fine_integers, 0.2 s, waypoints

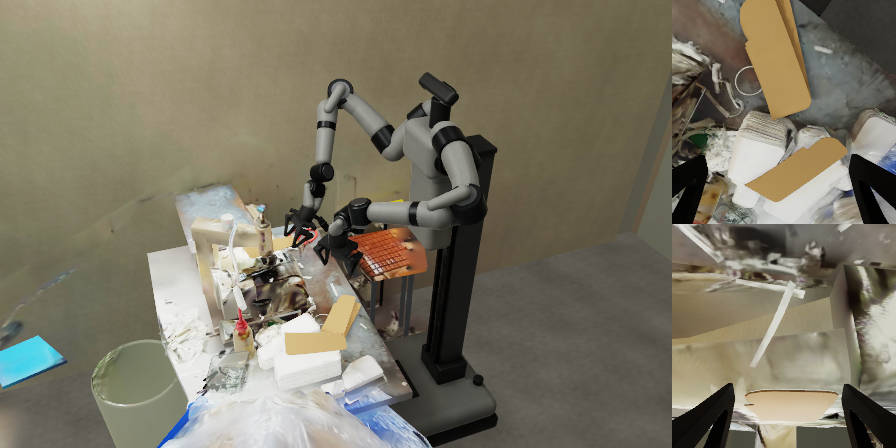R 430 -139 143, 56 5 -83, -13 99 -2, 68. L 364 161 231, 0 0 -100, -57 82 0, 89. Camera 812 1451 1320, -27 -78 -56, -95 32 0
43000,-13863,14312,-1757,25436,208,6845,36397,16079,23133,9426,-29916,24,8936

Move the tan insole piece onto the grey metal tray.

42863,-13796,14286,-1746,25422,208,5777,36422,16074,23144,9442,-29901,38,9000
